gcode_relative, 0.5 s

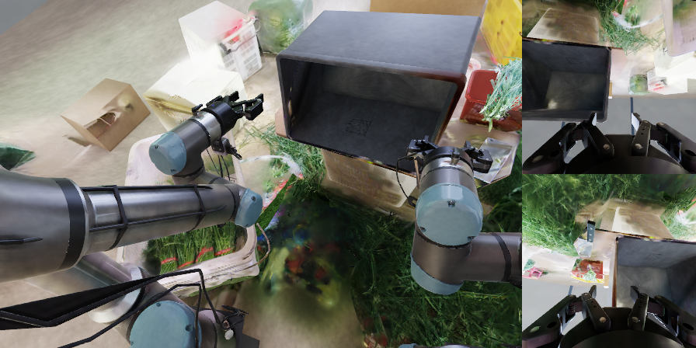R 449 -241 216, 84 -30 -45, 31 95 -4, 73. L 568 222 298, 91 -32 -27, 32 95 -4, 76. Camera -5 2 729, 57 26 -78, 15 -96 -22

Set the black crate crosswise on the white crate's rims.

T1 G91 G1 X-1.2 Y6.5 Z-32.7 A-0.7 B-5.4 C-2.5 S70.6
T2 G91 G1 X27.1 Y-20.6 Z-18.6 A-1.2 B-6.5 C-2.4 S65.3
